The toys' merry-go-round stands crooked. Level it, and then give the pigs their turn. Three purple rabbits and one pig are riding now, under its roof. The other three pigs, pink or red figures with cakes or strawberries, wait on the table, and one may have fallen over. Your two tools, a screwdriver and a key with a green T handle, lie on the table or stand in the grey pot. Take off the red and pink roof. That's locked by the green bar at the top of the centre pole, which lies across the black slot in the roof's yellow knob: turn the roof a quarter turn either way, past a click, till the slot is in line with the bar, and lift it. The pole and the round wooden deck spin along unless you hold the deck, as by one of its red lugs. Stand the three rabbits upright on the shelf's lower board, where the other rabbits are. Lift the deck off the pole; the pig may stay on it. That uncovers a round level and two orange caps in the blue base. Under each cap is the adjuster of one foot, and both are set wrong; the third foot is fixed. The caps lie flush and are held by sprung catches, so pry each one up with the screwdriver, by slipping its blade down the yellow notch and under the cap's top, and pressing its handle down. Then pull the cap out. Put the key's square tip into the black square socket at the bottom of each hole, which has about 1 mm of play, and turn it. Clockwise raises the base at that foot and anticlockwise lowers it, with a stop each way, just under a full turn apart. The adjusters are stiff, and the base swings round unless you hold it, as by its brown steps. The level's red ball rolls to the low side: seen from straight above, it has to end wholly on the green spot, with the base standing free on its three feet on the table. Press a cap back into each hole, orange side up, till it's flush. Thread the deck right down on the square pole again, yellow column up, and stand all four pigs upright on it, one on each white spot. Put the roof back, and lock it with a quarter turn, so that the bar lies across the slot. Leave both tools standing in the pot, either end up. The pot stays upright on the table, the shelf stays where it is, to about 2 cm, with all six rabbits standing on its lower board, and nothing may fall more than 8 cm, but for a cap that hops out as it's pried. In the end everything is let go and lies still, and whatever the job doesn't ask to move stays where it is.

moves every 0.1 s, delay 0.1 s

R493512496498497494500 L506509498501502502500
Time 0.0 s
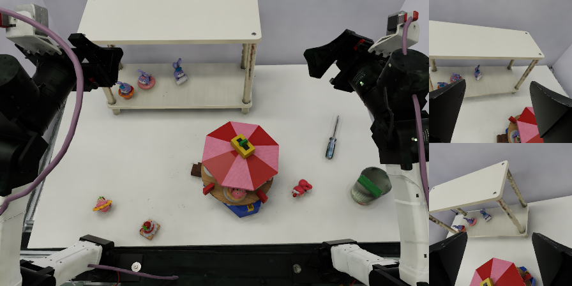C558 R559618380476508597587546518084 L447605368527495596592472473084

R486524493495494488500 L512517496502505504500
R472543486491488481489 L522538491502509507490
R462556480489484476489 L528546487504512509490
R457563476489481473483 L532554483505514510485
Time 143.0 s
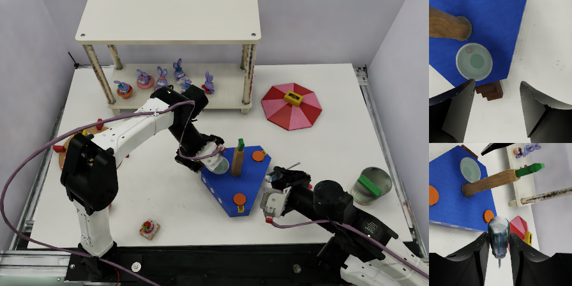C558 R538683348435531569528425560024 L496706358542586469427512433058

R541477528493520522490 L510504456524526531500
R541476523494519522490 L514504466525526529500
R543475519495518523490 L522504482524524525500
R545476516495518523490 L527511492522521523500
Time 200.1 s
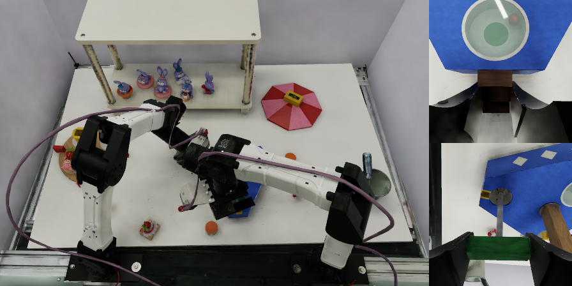C558 R514705337505600504465498594066 L491728373575557466457503410032

R496509502498501497490
R497506501
R497503501
hold
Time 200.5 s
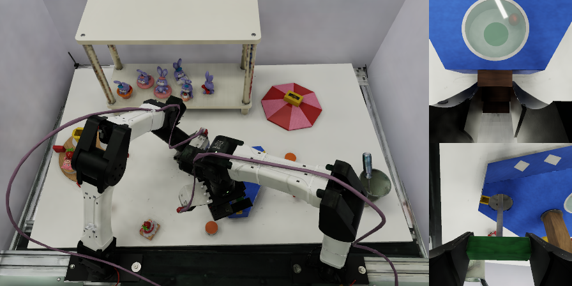C558 R514707338507600503465500594066 L491728373575557466457503410032

hold
hold
hold
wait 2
R500500500500509503490
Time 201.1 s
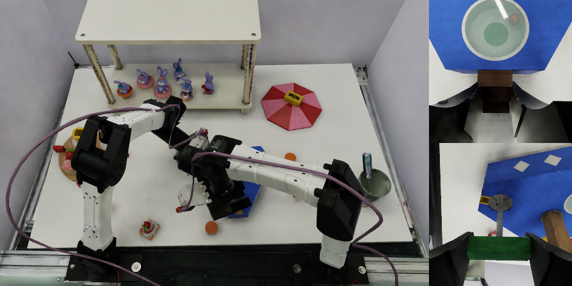C558 R514707338508600503465500594066 L491728373575557466457503410032

R500500499500516505490 L500500499
R502500500500527506490 L500500499499500500490
R503500500500534507490 L500500500
R503500500500535506490
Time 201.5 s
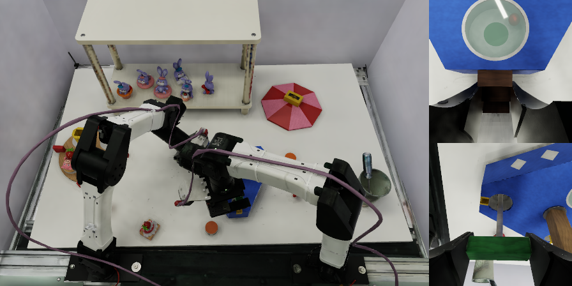C558 R514707338506600501480500598066 L491728373575557466457503410032

R502500499500535504490
R501500499500530503490
R500500500501527503490
R498500501501521503490
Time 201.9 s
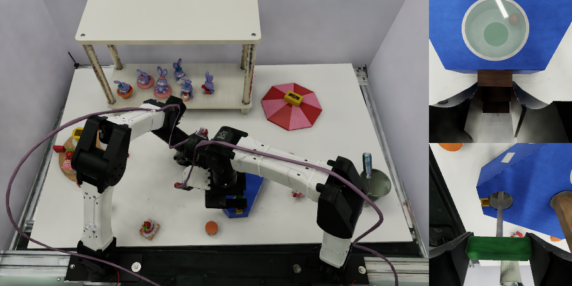C558 R515707339503600500506500600066 L491728373575557466457502410032

R498500502501516502490
R498500502501511502490
R498501502501508501490
R498501502501506501490
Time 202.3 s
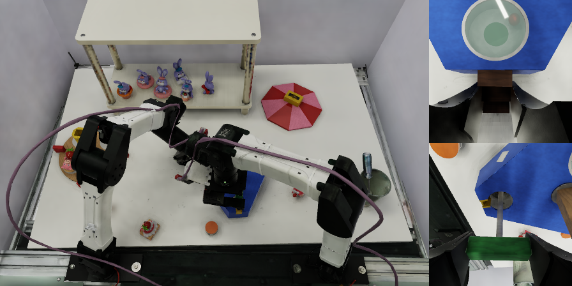C558 R515707339502600500515500599066 L491728373575557466457502410032

R498501502501506501490
R499501502501505501519
R499501502501503501519
R500500502500501500516
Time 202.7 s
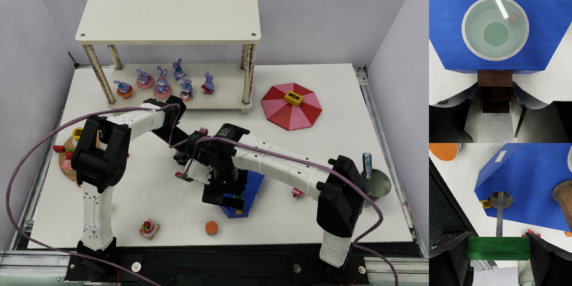C558 R515707339502600500520500598075 L491728373575557466457502410032

hold
R501500499500497499500
R502500498500497499500
R502500498500497499500
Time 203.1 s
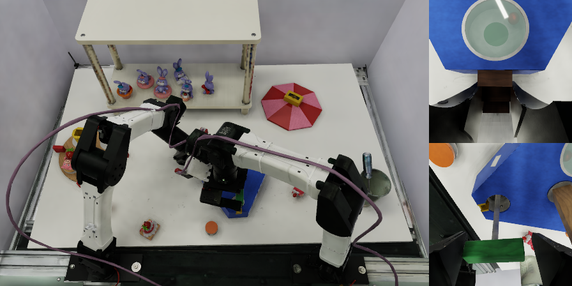C558 R515707340501600501522499597083 L491728373575557466457502410032

R502500500500486500500
R503500502501475501500
R504499501502461501500
R504499499502451500500
R503496498502452501500
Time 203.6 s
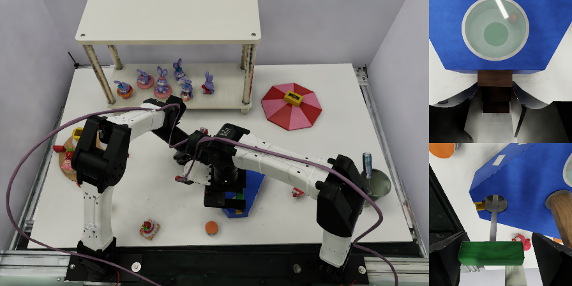C558 R516709340502600500497500600083 L491728373575557466457502410032

R500494498502457501500
R500495499501461501500
R500497499501463500500
R501498498501463500500
